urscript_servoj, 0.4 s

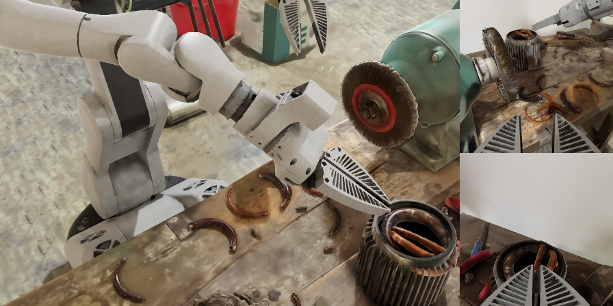R joints 6 -38 -68 -86 70 -26 -13, 780 -2 159, 75 46 -48, 52 -85 -1, 5. L joints 87 33 -28 -160 -51 65 -1, 430 174 180, 74 -37 -56, -45 -89 0, 39. Base. Camera 1092 -492 770, -59 42 -69, 58 81 0
servoj([0.0981, -0.6594, -1.1830, -1.4962, 1.2271, -0.4510, -0.2303]) # right
rq_move(244) # right
servoj([1.5268, 0.5735, -0.4844, -2.8002, -0.8816, 1.1371, -0.0113]) # left
rq_move(172) # left
set_base([0.000, 0.000, 0.0000])

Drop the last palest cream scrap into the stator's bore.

servoj([0.1060, -0.5916, -1.1866, -1.4302, 1.2185, -0.4371, -0.2516]) # right
rq_move(255) # right
rq_move(170) # left
set_base([0.000, 0.000, 0.0001])
